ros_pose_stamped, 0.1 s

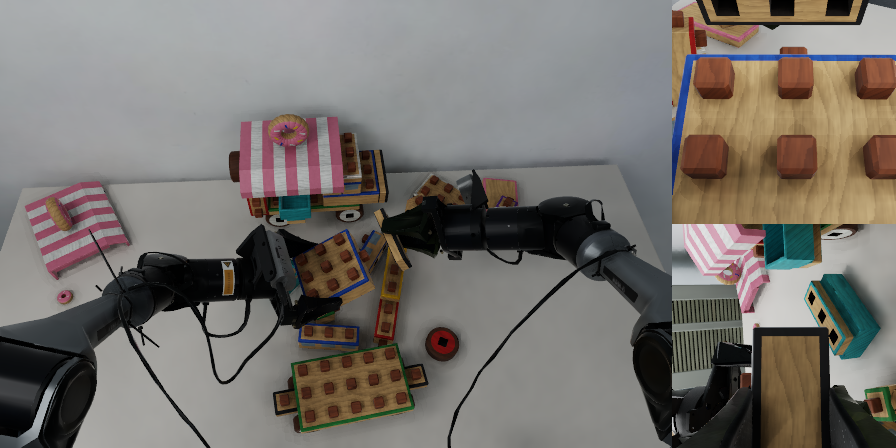R 397 -91 174, 26 87 -41, -4 -42 -91, 31. L 349 18 138, 18 -91 -37, -96 -24 14, 95. Camera 14 15 800, 54 -3 -84, -5 -100 0
right_pose: {position: {x: 0.3966, y: -0.0908, z: 0.1744}, orientation: {x: -0.835, y: 0.088, z: -0.103, w: 0.533}}
right_gripper: {position: 0.0307}
left_pose: {position: {x: 0.3486, y: 0.0182, z: 0.1378}, orientation: {x: 0.677, y: -0.478, z: 0.404, w: 0.387}}
left_gripper: {position: 0.0951}

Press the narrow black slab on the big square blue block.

right_pose: {position: {x: 0.3889, y: -0.0789, z: 0.1735}, orientation: {x: -0.830, y: 0.084, z: -0.098, w: 0.542}}
right_gripper: {position: 0.0000}
left_pose: {position: {x: 0.3486, y: 0.0182, z: 0.1378}, orientation: {x: 0.677, y: -0.478, z: 0.404, w: 0.388}}
left_gripper: {position: 0.0545}
